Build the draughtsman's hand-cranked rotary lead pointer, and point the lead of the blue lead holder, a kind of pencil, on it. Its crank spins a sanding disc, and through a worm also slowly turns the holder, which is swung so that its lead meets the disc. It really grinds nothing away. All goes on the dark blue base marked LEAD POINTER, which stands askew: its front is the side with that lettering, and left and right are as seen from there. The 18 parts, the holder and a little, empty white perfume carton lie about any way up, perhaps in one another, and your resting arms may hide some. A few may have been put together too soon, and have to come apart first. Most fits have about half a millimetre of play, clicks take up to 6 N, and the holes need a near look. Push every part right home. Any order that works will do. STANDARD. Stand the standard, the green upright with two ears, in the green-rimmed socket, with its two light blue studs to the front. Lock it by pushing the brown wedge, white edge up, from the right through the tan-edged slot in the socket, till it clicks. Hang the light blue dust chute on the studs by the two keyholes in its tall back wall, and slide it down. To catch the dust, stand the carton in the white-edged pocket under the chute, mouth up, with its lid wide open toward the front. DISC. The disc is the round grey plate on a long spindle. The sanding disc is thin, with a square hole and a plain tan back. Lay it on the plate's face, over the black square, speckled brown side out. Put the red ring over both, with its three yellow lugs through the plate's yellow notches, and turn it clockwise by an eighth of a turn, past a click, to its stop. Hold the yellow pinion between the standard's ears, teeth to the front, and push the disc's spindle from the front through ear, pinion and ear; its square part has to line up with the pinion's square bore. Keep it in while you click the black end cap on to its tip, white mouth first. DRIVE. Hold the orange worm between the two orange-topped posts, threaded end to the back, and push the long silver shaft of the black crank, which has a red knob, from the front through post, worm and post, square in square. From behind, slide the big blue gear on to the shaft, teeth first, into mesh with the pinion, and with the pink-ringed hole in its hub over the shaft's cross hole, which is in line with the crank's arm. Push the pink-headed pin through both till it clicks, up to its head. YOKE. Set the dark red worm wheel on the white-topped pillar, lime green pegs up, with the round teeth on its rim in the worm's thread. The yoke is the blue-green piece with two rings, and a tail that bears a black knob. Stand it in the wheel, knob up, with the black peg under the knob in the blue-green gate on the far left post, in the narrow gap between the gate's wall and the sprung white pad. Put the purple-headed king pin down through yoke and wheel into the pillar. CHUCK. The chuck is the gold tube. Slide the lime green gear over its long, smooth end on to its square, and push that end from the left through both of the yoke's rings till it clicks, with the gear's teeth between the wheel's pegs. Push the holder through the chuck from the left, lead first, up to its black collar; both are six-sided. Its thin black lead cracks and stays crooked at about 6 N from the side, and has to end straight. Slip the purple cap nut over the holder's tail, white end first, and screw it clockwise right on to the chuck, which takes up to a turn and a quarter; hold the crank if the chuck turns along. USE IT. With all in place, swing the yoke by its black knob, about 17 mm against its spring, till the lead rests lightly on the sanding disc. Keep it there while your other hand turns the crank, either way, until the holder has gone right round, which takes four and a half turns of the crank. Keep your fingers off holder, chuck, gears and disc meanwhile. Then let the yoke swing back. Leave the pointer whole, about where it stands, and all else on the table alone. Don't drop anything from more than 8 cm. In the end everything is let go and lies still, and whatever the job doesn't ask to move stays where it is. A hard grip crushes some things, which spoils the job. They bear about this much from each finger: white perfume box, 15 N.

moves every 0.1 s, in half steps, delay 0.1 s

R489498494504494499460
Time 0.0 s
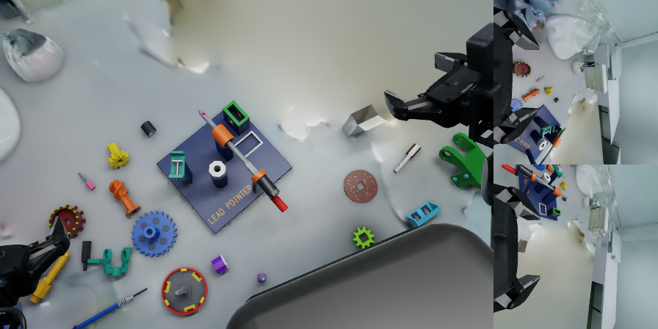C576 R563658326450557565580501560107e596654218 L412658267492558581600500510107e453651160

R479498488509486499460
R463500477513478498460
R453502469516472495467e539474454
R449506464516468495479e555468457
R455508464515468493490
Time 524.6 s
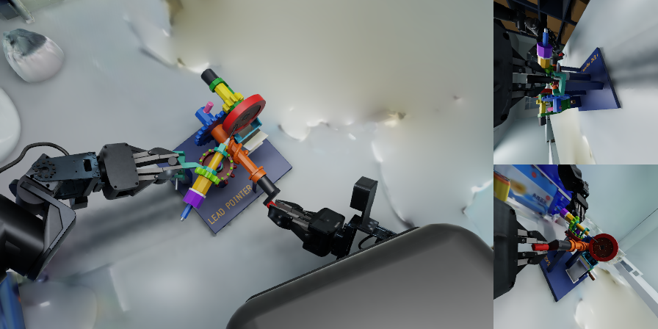C576 R511699275417533545554569548016e623638216 L466679292582550526470500596017e400613204

R518504517e503498497
R516498516
R516496516
R519494517
R516492516
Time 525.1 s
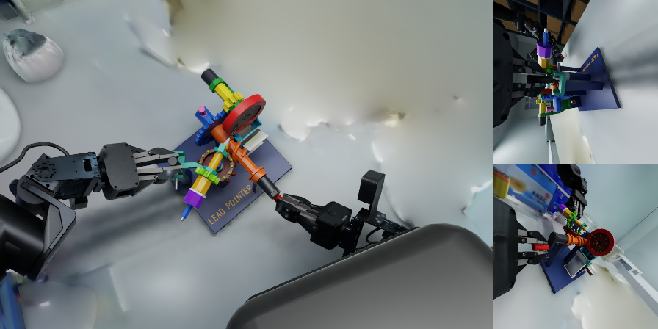C576 R515700278418534545554569548016e624637217 L466679292582550526470500596017e400613204

R514488513
R513486513
R513484513
R509484510
R508482507
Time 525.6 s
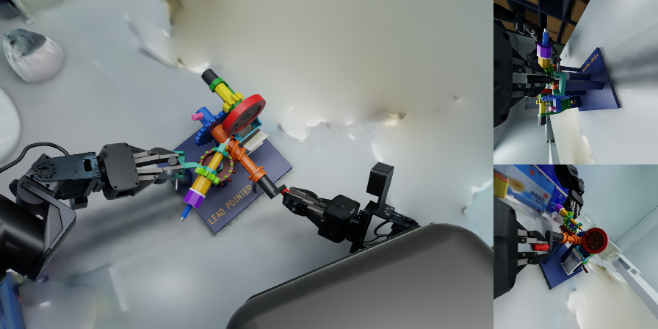C576 R518697281418534546555569548016e627635219 L466679292582550526470500596017e400613204

R506480506
R504478506
R503480503
R502480501
R498478499
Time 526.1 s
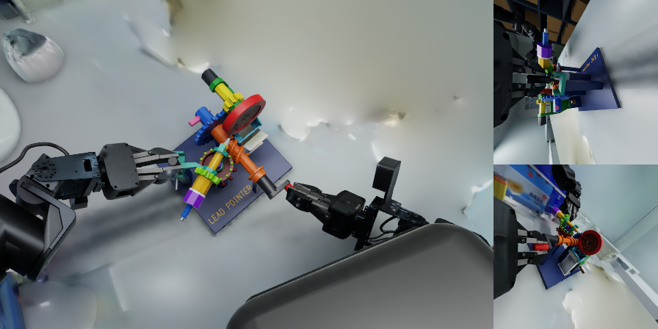C576 R519692282418534546555569548016e630633220 L466679292582550526470500596017e400613204

R497478497
R497480497
R494482494
R492484493
R490482492
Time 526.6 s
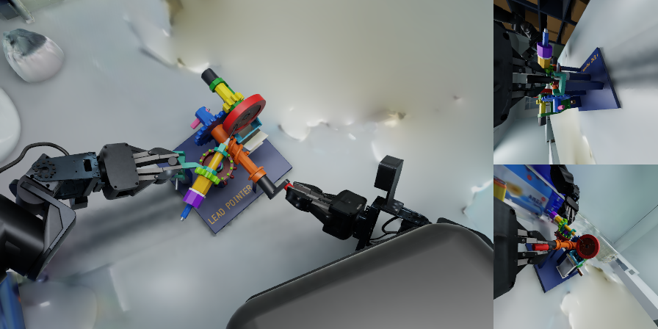C576 R518688281418534546555569548016e631631220 L466679292582550526470500596017e400613204

R491484490
R489488490e494502485
R487490489e493504485
R486490487
R487492487
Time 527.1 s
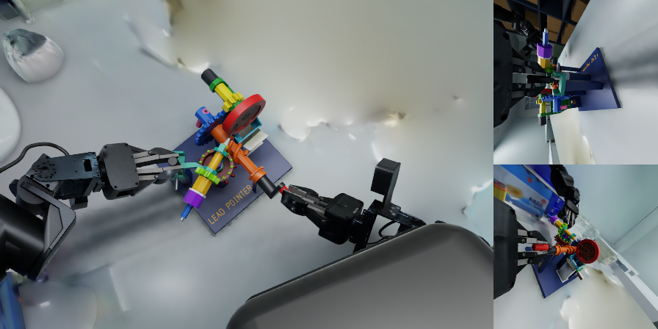C576 R516686279418534546555568548016e630632218 L466679292582550526470500596017e400613204

R486496487
R484500486
R482500485
R484502486
R485506489
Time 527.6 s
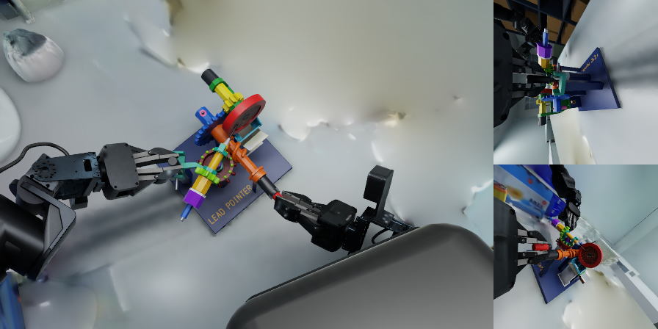C576 R512685276418533546555568548016e628633216 L466679292582550526470500596017e400613204

R487510489
R487512489
R489512490
R490514492
R492518493
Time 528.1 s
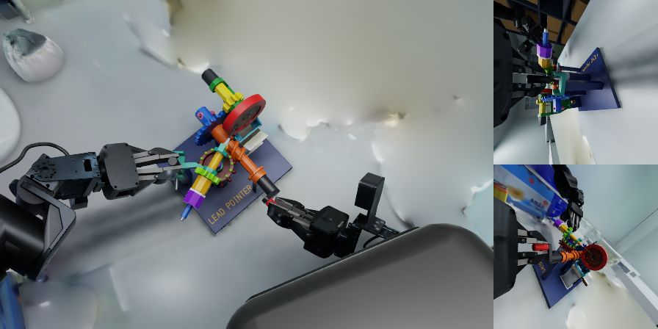C576 R509687273418533546555569548016e626635214 L466679292582550526470500596017e400613204

R492520493
R494518494
R497518497
R500520500
R502522501
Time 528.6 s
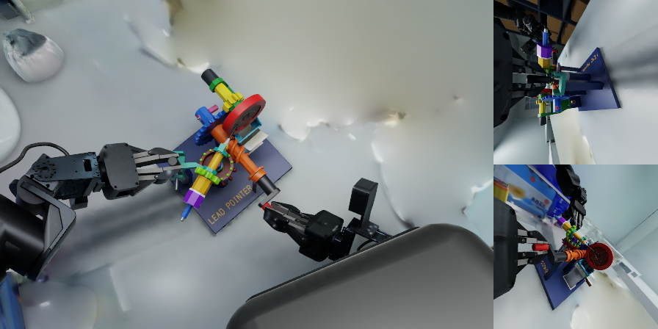C576 R508691272418533546554569548016e623637213 L466679292582550526470500596017e400613204

R502522501
R503518503
R505516504
R506514506e494502492
R506512506
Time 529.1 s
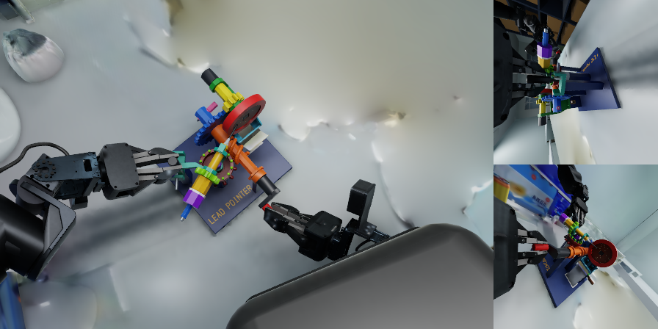C576 R508696273417533545554569548016e622638213 L466679292582550526470500596017e400613204

R508512507
R508512507
R506510506
R505506504
R505504504
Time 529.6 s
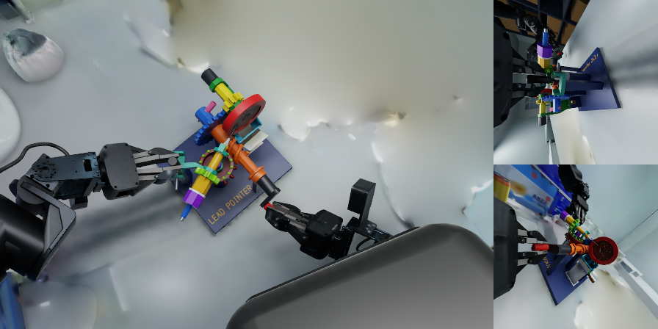C576 R509697273417533545554569548016e621639212 L466679292582550526470500596017e400613204

R505504504
R503504503
R503504503
R503504503
R503502503
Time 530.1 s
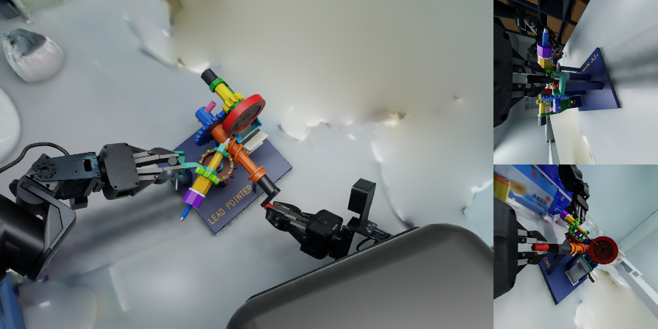C576 R509697273417533546554569548016e621639212 L466679292582550526470500596017e400613204

hold
hold
hold
R505504504
R509508510
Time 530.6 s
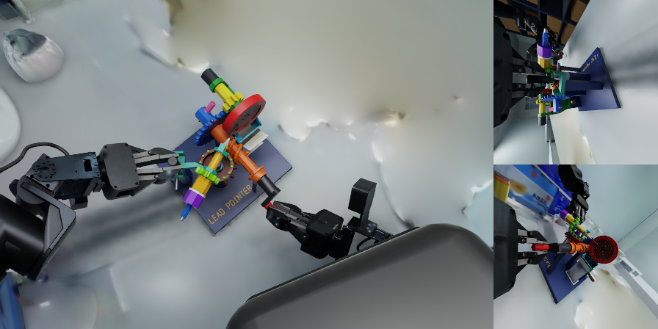C576 R509698274418533546554569548016e621639212 L466679292582550526470500596017e400613204

R514510513
R513508511
R513504511
R513500513
R514500513
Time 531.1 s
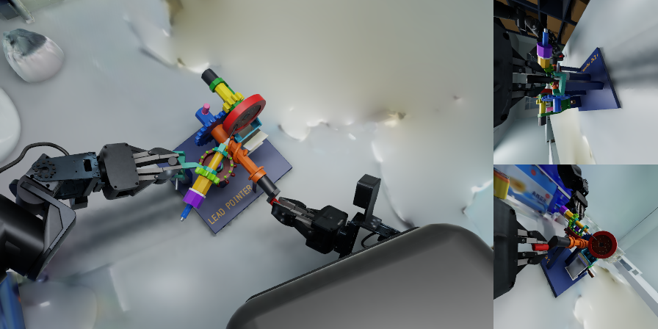C576 R513700276418534546555569548016e622638213 L466679292582550526470500596017e400613204

R513498513
R513494511
R513492511
R513490511
R509490510
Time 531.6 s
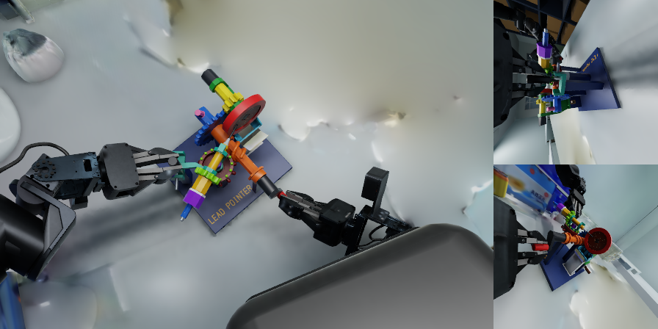C576 R516699279418534546555569548016e624637215 L466679292582550526470500596017e400613204

R510486508
R508482507
R508482507
R507484504
R504480501
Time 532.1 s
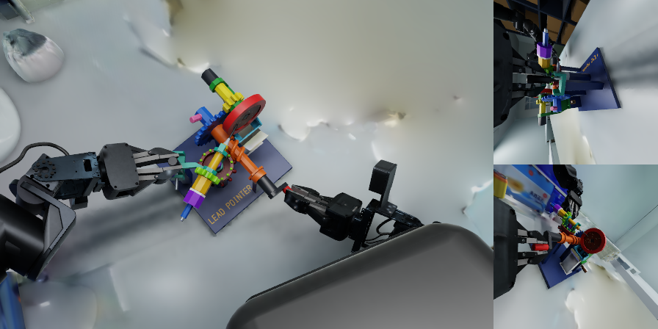C576 R519695282418533546555569548016e627635216 L466679292582550526470500596017e400613204

R502478501
R500478500e504492493
R501480498e503494492
R497480497
R494480494
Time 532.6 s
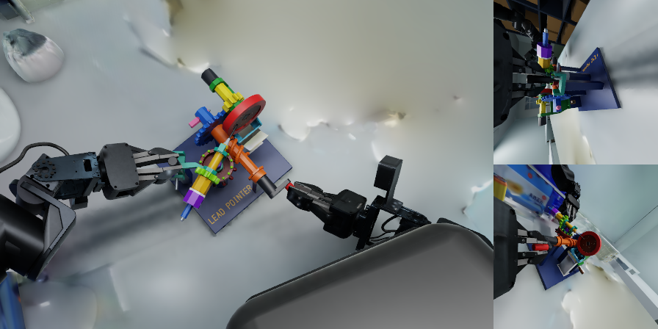C576 R519691282418534546555569548016e629633216 L466679292582550526470500596017e400613204

R492478493
R492480493
R491482490
R487482487
R484482486
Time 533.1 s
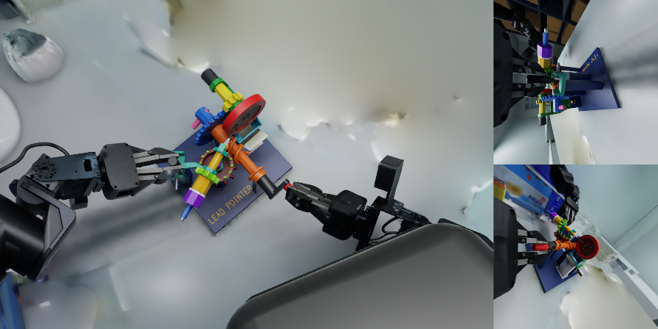C576 R518688281418534546555568548016e629632215 L466679292582550526470500596017e400613204

R484484486
R482488483
R481490483
R479492480
R481494483
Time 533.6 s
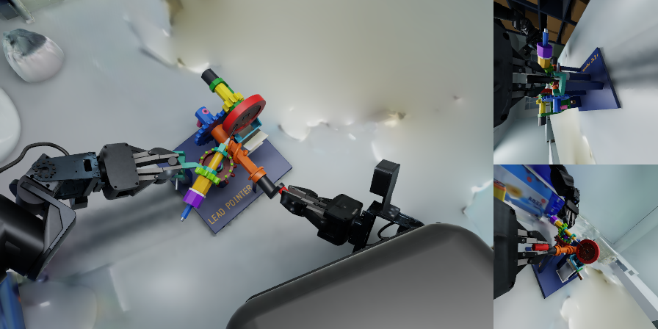C576 R515685278418534546555568548016e629632214 L466679292582550526470500596017e400613204

R481498483
R481502483
R479506482
R482506483
R486510487
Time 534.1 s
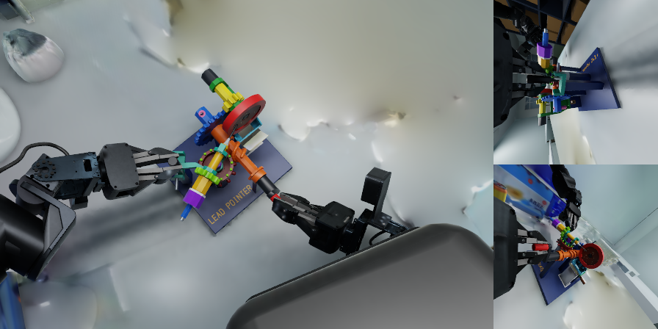C576 R511686275418533546555569548016e626634212 L466679292582550526470500596017e400613204

R487514487
R487516487
R489516490
R492518493
R494520494
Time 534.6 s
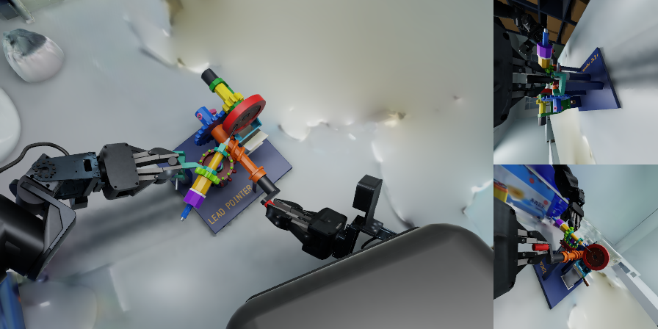C576 R509689273418533546554569548016e624636211 L466679292582550526470500596017e400613204

R496520494e484508486
R495520496e486508487
R500520500
R502520501
R503520503
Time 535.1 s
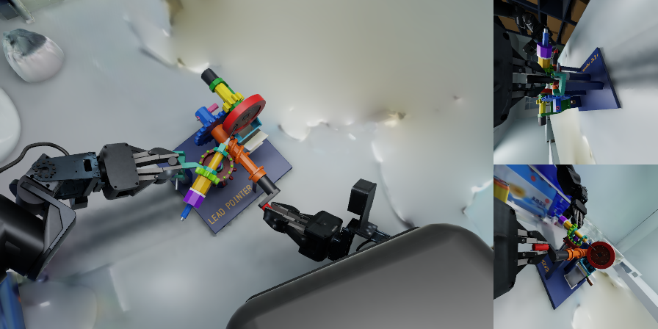C576 R508693272417533546554569548016e621638209 L466679292582550526470500596017e400613204

R505520504
R506518506
R510516508
R512516508
R509514510
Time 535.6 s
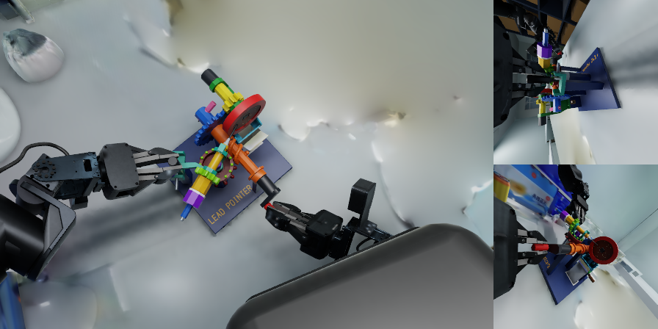C576 R509697273417533546554569548016e620639210 L466679292582550526470500596017e400613204

R513510511
R513506511
R514506513
R513504513
R513500513
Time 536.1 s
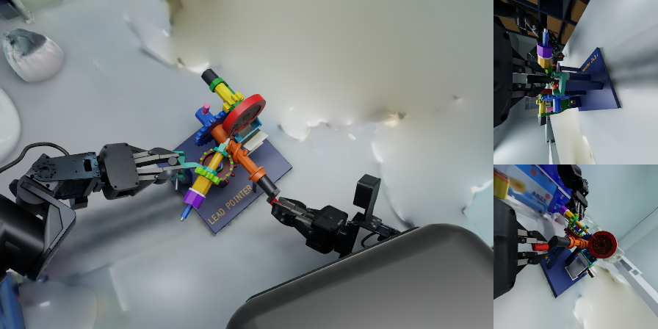C576 R512700276418533546555569548016e621639211 L466679292582550526470500596017e400613204

R514496513
R514494513
R513494511
R512490508
R512486508
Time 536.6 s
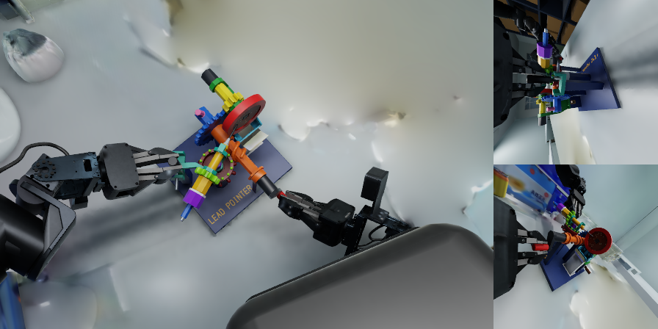C576 R516699279418534546555569548016e623638212 L466679292582550526470500596017e400613204

R510486508
R508486507e506494496
R507484504
R505482504
R503480503
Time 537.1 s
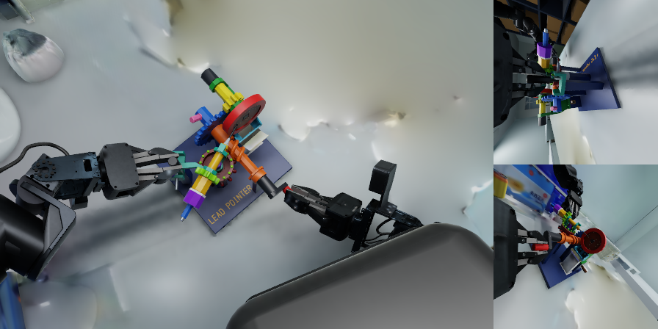C576 R519696282418534546555569548016e625636213 L466679292582550526470500596017e400613204

R504480501
R500478500
R499478497
R497478497
R497478497
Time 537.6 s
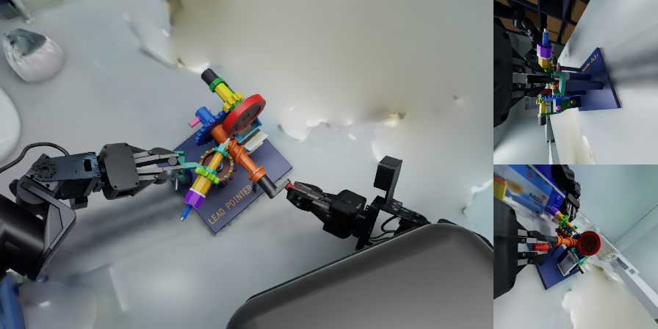C576 R519692282418534546555569548016e627634213 L466679292582550526470500596017e400613204

R494480494
R491482490
R489482490
R489480490
R486482487
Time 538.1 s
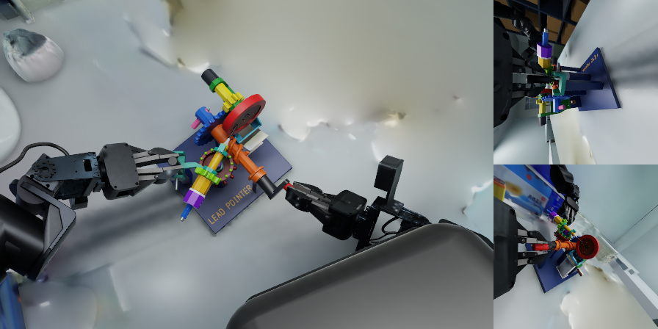C576 R518688281418534546555568548016e628633213 L466679292582550526470500596017e400613204

R484486484
R482488483
R481488483
R479492480
R479496480
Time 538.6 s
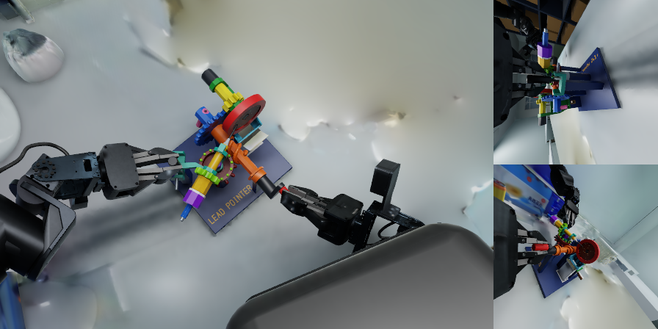C576 R515685279418534546555568548016e627633212 L466679292582550526470500596017e400613204

R479498480
R481500483
R482504483
R482508483
R482512483e481510483
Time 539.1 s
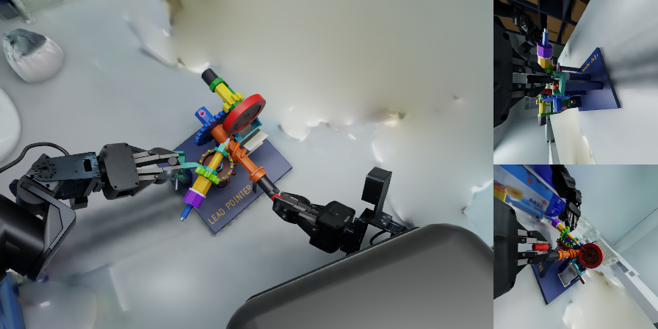C576 R511685275418533546555568548016e625634210 L466679292582550526470500596017e400613204

R486512487e482510483
R489514490
R491516490
R491520490
R492518493
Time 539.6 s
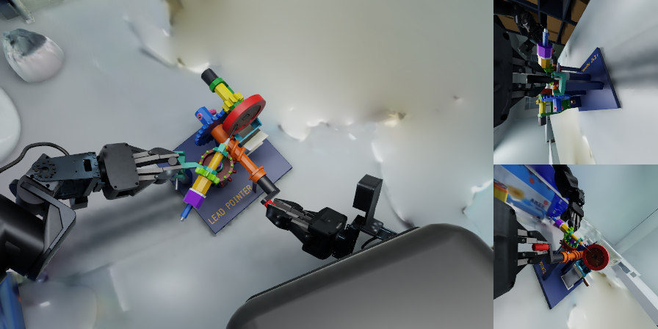C576 R509689273418533546554569548016e622636207 L466679292582550526470500596017e400613204

R496518494
R499516497
R499514497
R500514500
R500514500
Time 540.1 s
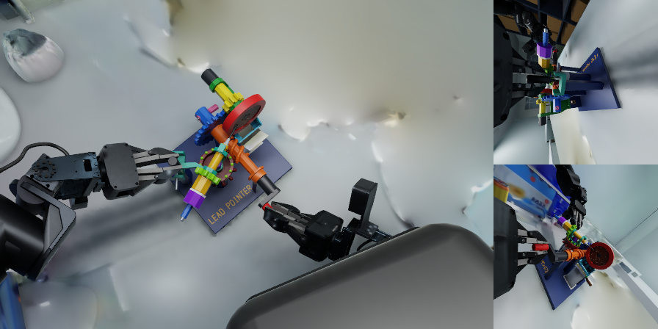C576 R508692272417533546554569548016e620638207 L466679292582550526470500596017e400613204

R500514500
R500510500
R500506500
hold
hold
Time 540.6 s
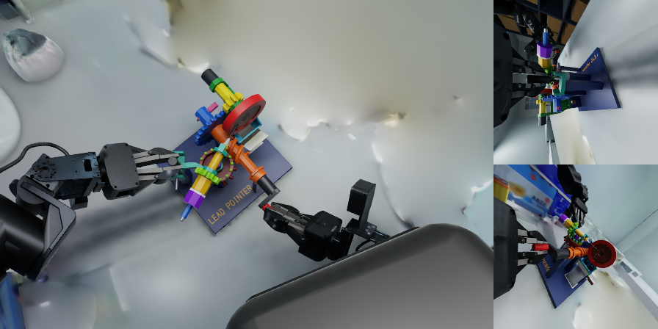C576 R508694272418533546554569548016e619638207 L466679292582550526470500596017e400613204

hold
hold
hold
hold
hold
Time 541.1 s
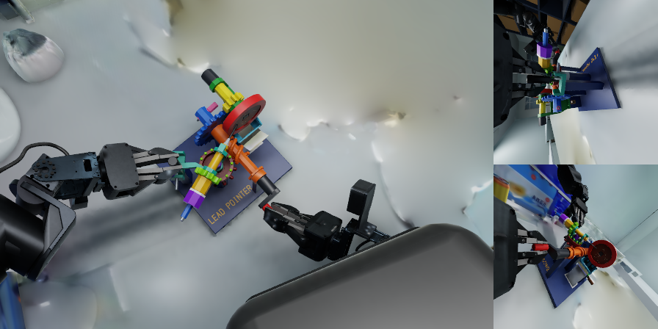C576 R508694272418533546555569548016e619638207 L466679292582550526470500596017e400613204

hold
L501500498500498500490
hold
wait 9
L500500500498500499490
hold
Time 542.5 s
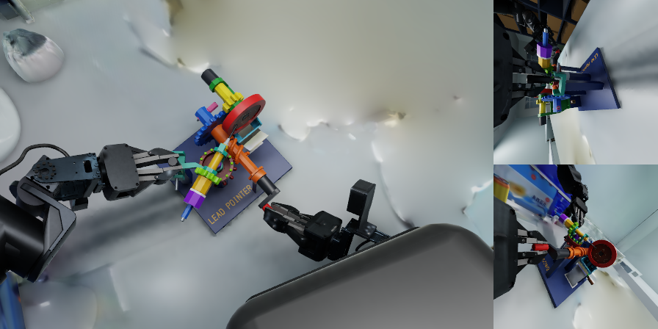C576 R508694272418533546555569548016e619638207 L466679292582550527469500595017e400613204

hold
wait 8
R504506501
R505514504
R508520507
R508520507
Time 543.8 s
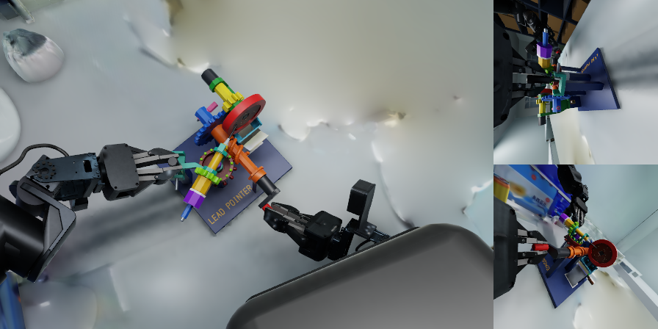C576 R508696273417533546554569548016e619639207 L466679292582550526469500595017e400613204

R512516508
R515514511
R516514514
R518514515
R520510515
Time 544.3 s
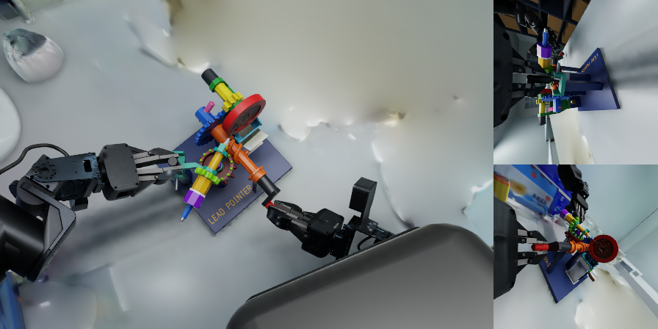C576 R510698274417533545554569548016e619639208 L466679292582550526469500595017e400613204

R521506518
R523506518
R519502517
R516496514
R518494515
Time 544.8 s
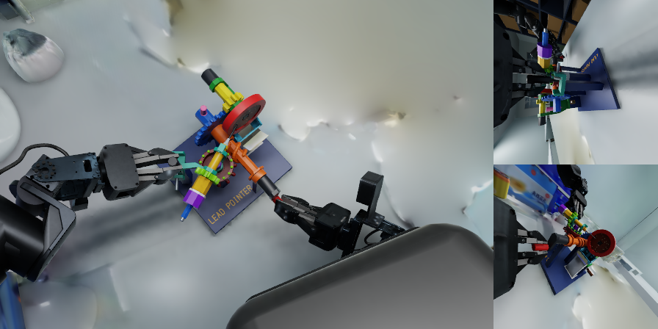C576 R514700277417533546554569548016e620639209 L466679292582550526469500595017e400613204

R518490517
R516490514
R513486511
R511482510
R511480510
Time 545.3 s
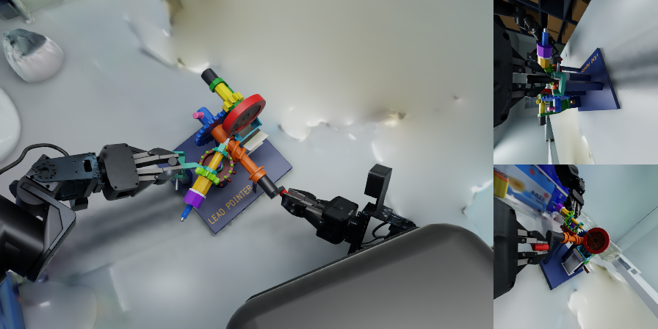C576 R517698280418534546555569548016e623637211 L466679292582550526470500595017e400613204

R509482510e506492496
R506480506e504494493
R505478504
R503476503
R501476503
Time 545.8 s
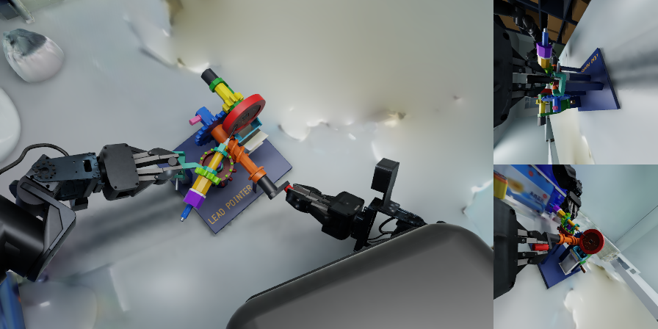C576 R519694282418534546555568548016e624635210 L466679292582550526470500595017e400613204

R498476499
R497476497
R493474496
R493476496
R490478492
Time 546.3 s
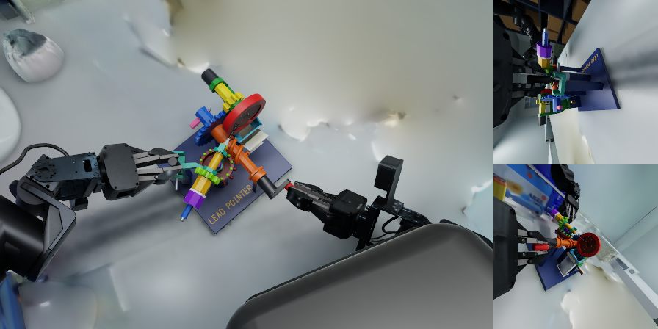C576 R519690281418534546555568548016e626634210 L466679292582550526470500595017e400613204

R489480490
R486480487
R486482487
R484486486
R482490483
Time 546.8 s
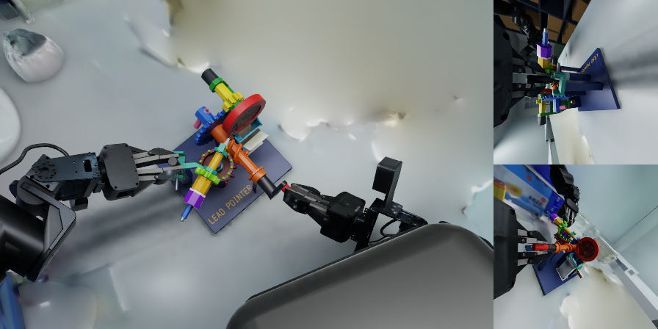C576 R517686280418534546556568548016e626633210 L466679292582550526470500595017e400613204

R481490483
R500500500500500500490
R500500500
hold
hold
